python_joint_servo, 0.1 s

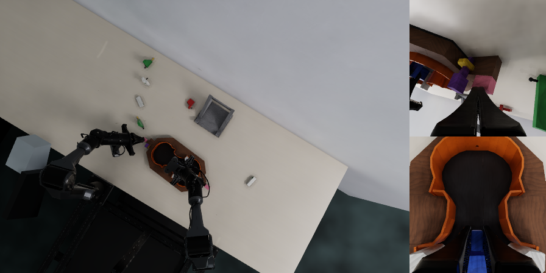R joints 35 116 -68 42 34 -81, 300 20 42, 6 50 -86, 99 -12 0, 14. L joints 14 102 -38 -73 45 -75, 316 232 64, 36 -60 -72, 57 75 -34, 0. Camera 399 -84 1314, 7 5 -100, 50 -86 -1
right.servo_j([0.613, 2.020, -1.189, 0.732, 0.593, -1.422])
right.gripper.move(0.014)
left.servo_j([0.251, 1.781, -0.668, -1.276, 0.787, -1.311])
left.gripper.move(0.000)

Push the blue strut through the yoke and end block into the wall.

right.servo_j([0.612, 2.020, -1.185, 0.736, 0.590, -1.428])
right.gripper.move(0.029)
left.servo_j([0.236, 1.817, -0.657, -1.272, 0.723, -1.303])
